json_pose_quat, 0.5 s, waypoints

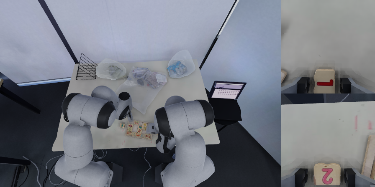R 274 -162 13, 0 0 -100, -2 100 0, 50. L 432 84 13, -1 0 -100, 93 36 -1, 41. Camera -12 -31 1158, 48 1 -88, 2 -100 -1
{"right": {"position": [0.274, -0.162, 0.013], "rotation": [0.002, -0.011, 1.000, 0.002], "gripper": 0.050}, "left": {"position": [0.432, 0.084, 0.013], "rotation": [0.003, -0.566, -0.824, 0.002], "gripper": 0.041}}

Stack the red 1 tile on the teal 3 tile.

{"right": {"position": [0.276, -0.161, 0.012], "rotation": [0.000, -0.010, 1.000, 0.000]}, "left": {"position": [0.433, 0.084, 0.013], "rotation": [0.000, -0.567, -0.824, 0.003]}}
